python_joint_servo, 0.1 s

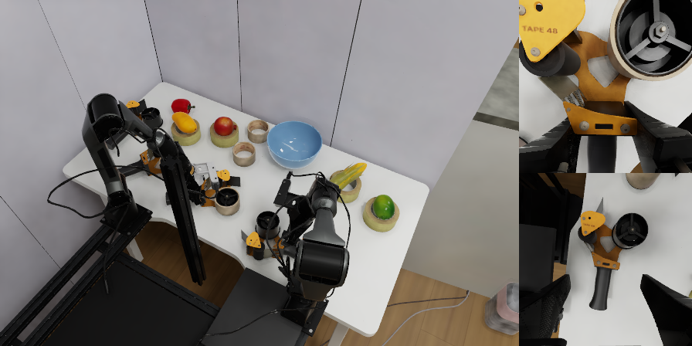R joints 17 65 -36 19 62 -87, 145 -195 151, -3 31 -95, 99 11 0, 97. L joints -38 91 -25 -4 15 10, 187 156 35, 17 -17 -97, -70 -72 0, 54. Camera -435 -399 1144, 56 30 -77, 48 -88 1
right.servo_j([0.301, 1.139, -0.623, 0.330, 1.075, -1.526])
right.gripper.move(0.097)
left.servo_j([-0.664, 1.588, -0.444, -0.068, 0.255, 0.174])
left.gripper.move(0.054)

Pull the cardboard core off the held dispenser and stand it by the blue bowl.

right.servo_j([0.306, 1.137, -0.631, 0.332, 1.075, -1.518])
left.servo_j([-0.665, 1.575, -0.451, -0.063, 0.274, 0.169])
left.gripper.move(0.030)
